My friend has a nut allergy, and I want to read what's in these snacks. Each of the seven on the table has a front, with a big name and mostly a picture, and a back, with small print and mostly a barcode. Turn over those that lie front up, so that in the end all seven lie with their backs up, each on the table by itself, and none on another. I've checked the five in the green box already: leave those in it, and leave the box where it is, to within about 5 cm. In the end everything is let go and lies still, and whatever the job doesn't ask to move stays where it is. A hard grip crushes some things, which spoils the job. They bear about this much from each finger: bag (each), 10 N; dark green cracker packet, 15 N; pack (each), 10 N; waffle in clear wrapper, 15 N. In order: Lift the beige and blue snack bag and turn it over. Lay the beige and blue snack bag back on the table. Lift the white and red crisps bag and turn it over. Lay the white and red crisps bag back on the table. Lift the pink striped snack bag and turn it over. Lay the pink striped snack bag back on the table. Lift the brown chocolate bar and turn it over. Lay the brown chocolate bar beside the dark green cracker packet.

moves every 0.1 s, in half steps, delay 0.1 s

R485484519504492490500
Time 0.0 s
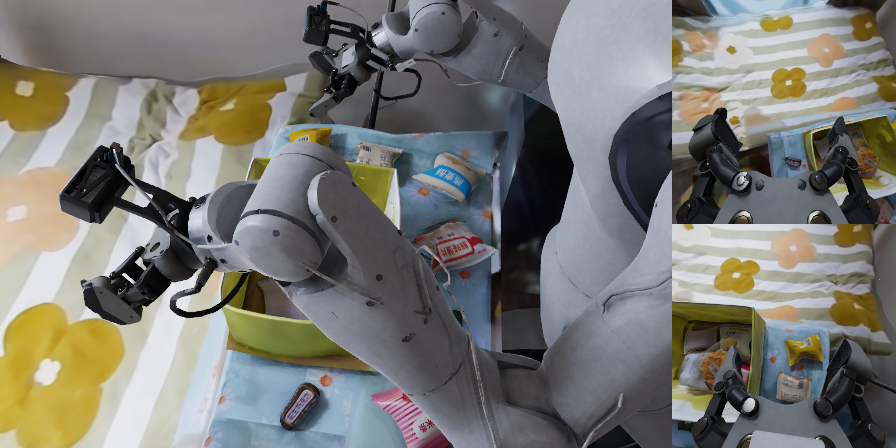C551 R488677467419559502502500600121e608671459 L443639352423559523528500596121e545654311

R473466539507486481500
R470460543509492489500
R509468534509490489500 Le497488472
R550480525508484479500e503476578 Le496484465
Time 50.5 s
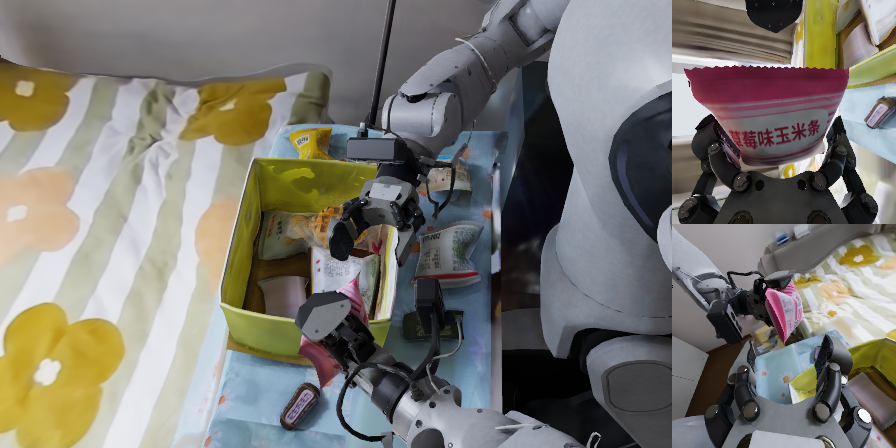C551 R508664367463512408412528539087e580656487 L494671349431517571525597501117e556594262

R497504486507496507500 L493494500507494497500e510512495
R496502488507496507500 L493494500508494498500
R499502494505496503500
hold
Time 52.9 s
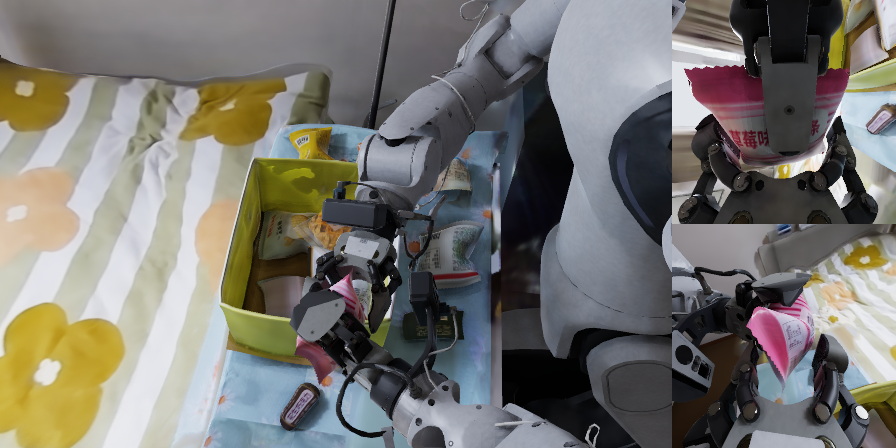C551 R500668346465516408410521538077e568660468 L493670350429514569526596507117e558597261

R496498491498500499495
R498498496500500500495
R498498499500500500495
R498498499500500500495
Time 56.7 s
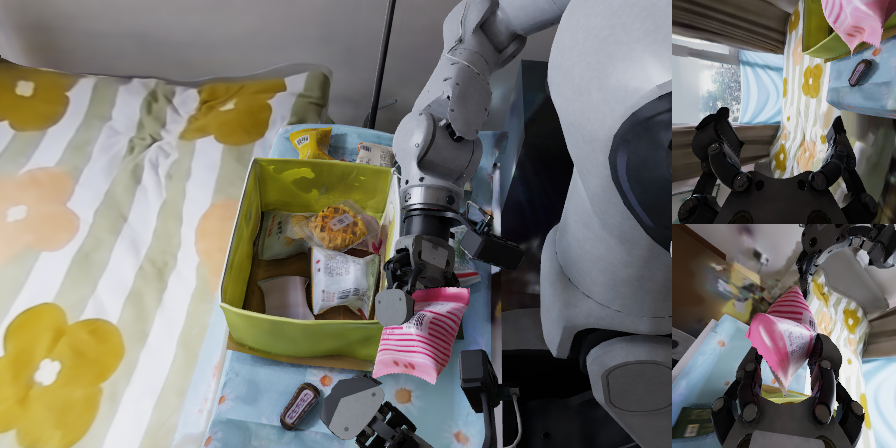C551 R524672343486536408420441490065e561652475 L503663319433528569539592500116e601590259

R522562481517482530500 L458552521483510470495
R521564482518482531500 L458554521483510470495
R517564485518482531500 L457552523483510470495
R514564485517482530500 L457552523483510470495
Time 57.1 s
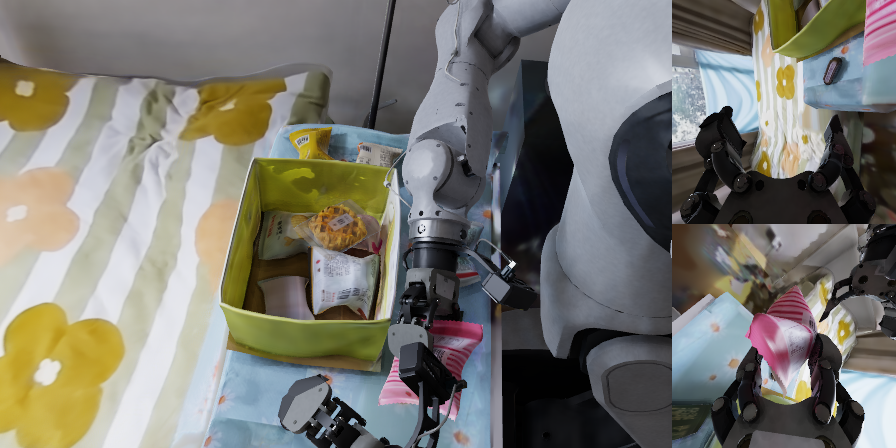C551 R529685339488545412440426470065e557651471 L495677323450554568562577485109e584593257

R512566489517482530500 L456552524483510470495
R512566489517482530500 L459554524483510470495
R510566492518482531500 L461556525483510470495
R509566494517482532500 L462558523482510469495
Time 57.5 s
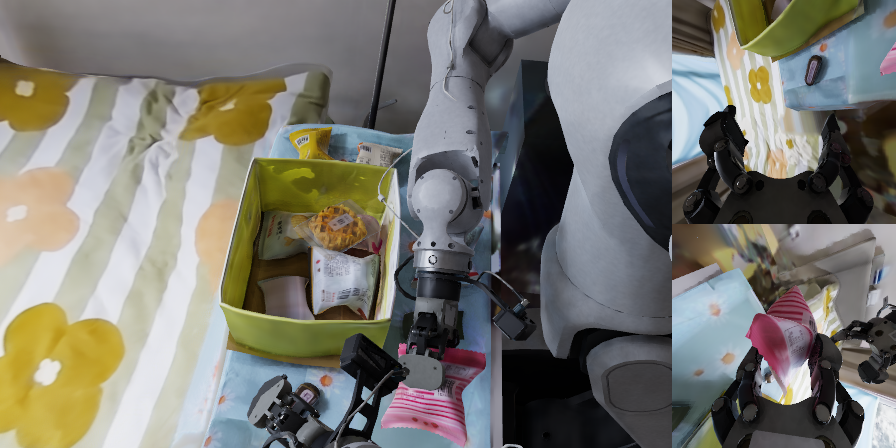C551 R530698337488553416462419455065e553649466 L489689327469571563576558472103e564596260

R505566496516482531500e491500473 L465558525482510469495
R504568498517482530500 L467558526483510470495
R503566499514488523500 L472560525483510470495e408536555
R504562498511490516500 L478566524483510468495e411542565
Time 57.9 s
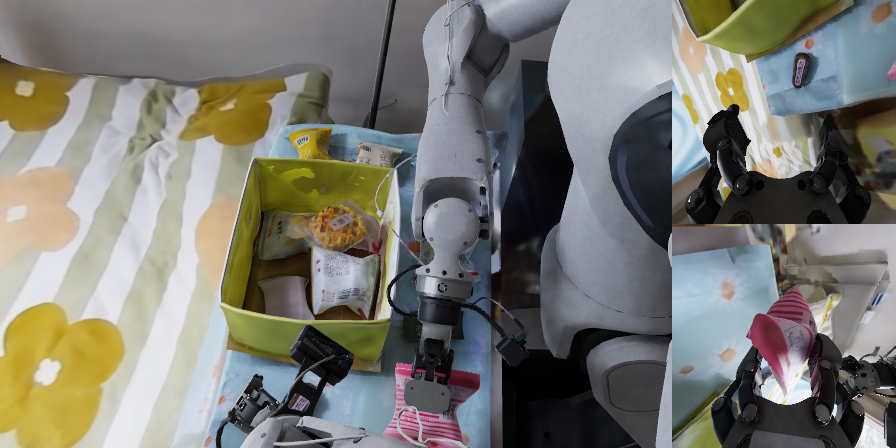C551 R531709336486558420483419444065e552649462 L483699331488582556584538462098e547600268

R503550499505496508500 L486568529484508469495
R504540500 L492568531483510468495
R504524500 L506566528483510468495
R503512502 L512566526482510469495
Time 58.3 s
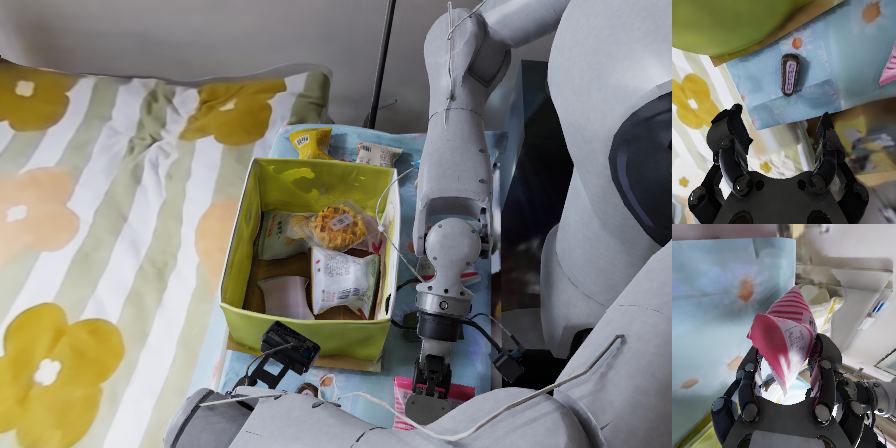C551 R531718336485560421488420441065e552650459 L482712336512588546587512453091e531608282

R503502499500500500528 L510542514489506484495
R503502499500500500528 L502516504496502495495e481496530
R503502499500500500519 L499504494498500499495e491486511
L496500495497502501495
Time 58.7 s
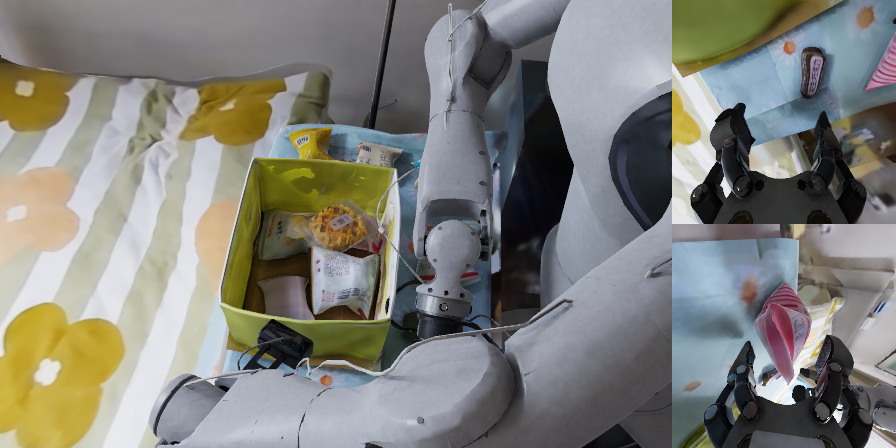C551 R531719336485560421488420441092e552650460 L484718339524588540586500450084e523612293

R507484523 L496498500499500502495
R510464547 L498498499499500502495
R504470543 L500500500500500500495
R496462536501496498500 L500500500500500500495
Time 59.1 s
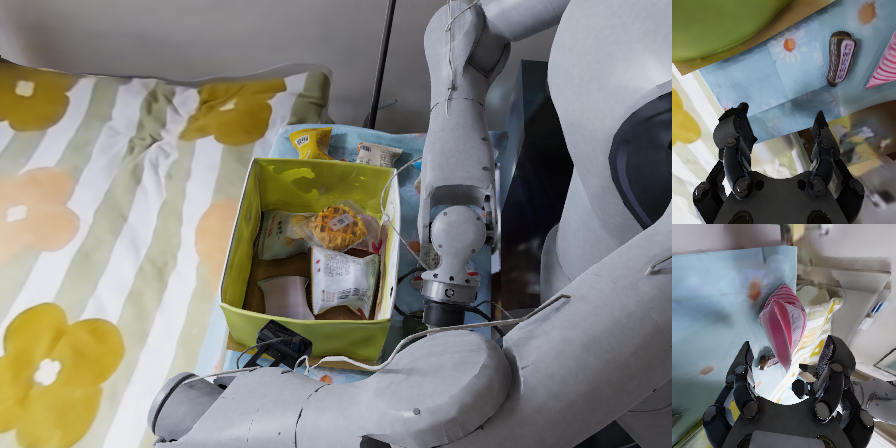C551 R533715341485560421489420442092e552648464 L483718339523589540586500450079e523611293

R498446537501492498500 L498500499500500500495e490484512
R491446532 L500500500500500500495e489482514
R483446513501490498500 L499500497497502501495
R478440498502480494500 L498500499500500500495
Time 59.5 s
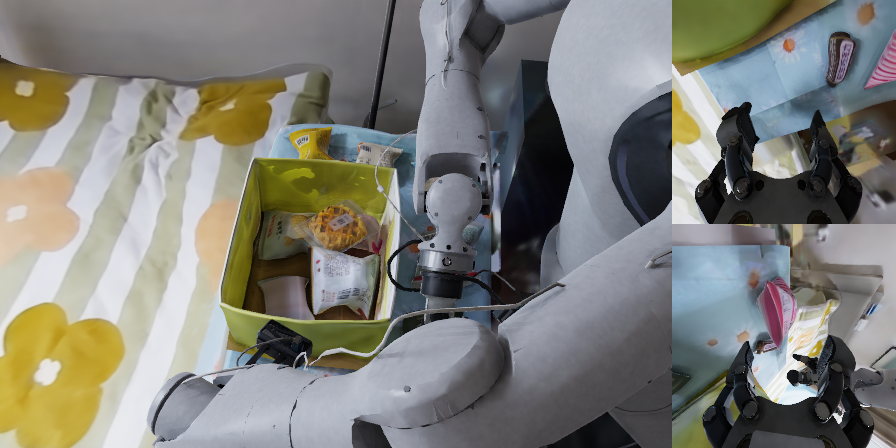C551 R533706347490560421490420440092e550643471 L483718339523589540586500449072e522609295

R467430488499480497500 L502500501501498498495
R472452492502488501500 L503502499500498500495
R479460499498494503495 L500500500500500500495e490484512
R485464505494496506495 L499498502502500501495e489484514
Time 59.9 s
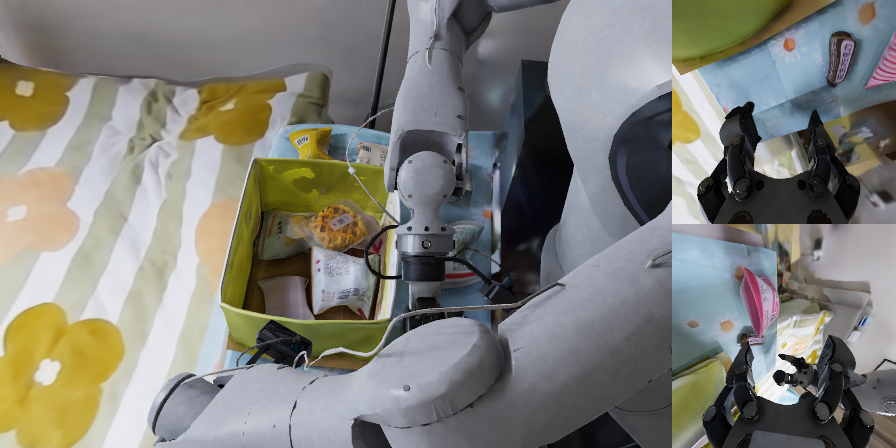C551 R530695345501561421495421439092e544636471 L483718339523588540587500450066e522609295

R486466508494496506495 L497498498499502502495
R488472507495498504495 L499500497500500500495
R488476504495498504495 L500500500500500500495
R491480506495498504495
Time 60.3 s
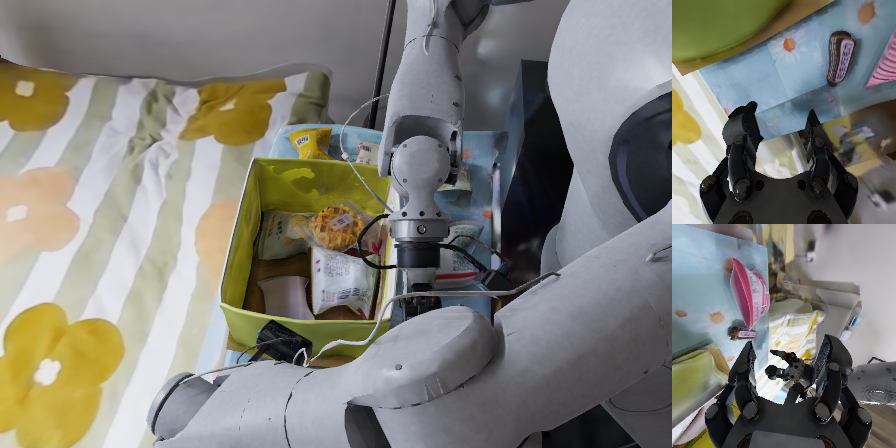C551 R528689346501558418499418442085e544633473 L483718339523589540586500450060e520607296

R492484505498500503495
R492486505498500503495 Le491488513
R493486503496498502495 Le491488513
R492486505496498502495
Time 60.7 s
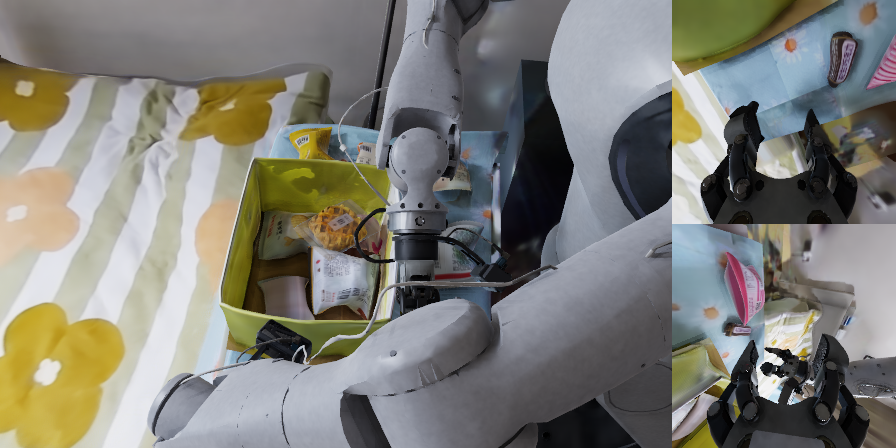C551 R527686347501556417501417444079e544632474 L483718339523589540586500450058e520606297

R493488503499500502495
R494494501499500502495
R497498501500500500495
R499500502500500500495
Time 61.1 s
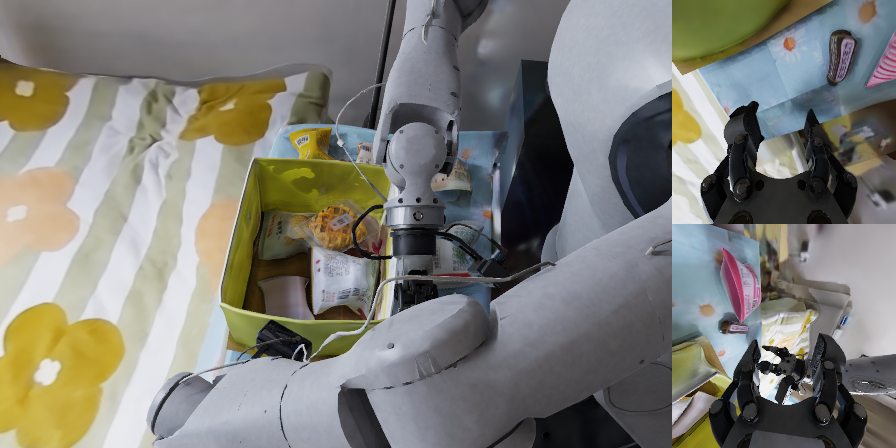C551 R526684347501554416502416446072e544631475 L483718338523589540586500449058e519606298

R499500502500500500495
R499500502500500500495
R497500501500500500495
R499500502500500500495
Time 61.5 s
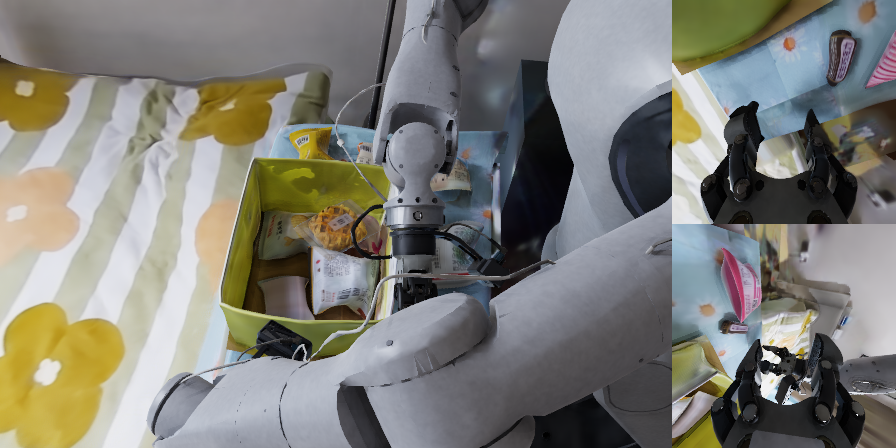C551 R526684347501554416502416446066e544631475 L483718338523589540586500449058e519606298

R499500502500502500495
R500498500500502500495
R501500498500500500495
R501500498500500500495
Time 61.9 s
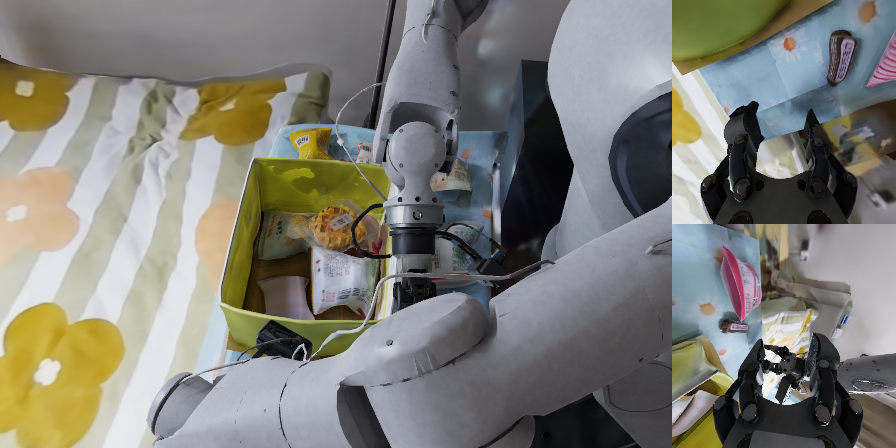C551 R526684347500555416502416445058e544631475 L483718339523589540586500449058e519606298

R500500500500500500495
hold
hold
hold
